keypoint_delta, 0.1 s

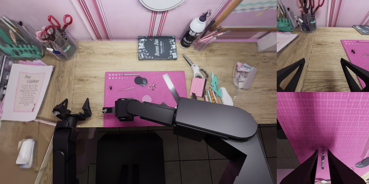R -35 593 22, 8 100 1, -4 -1 100, 25. L -287 551 64, -2 40 92, 100 -2 3, 99. Camera 613, 2 98 19, 100 -2 0

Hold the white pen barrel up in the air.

R501505500500500496501500505
